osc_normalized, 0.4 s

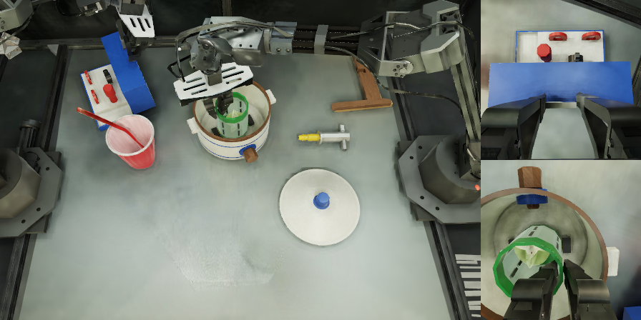R 141 25 87, 0 0 -100, -34 94 0, 5. L 287 220 122, -17 42 -89, 93 38 0, 32. Camera -317 -14 778, 44 -1 -90, -3 -100 0

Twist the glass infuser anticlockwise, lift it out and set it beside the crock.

[-0.008, -0.007, -0.001, 0.000, -0.001, 0.086, 1.00, 0.001, 0.000, 0.010, -0.003, -0.003, 0.001, -0.84]
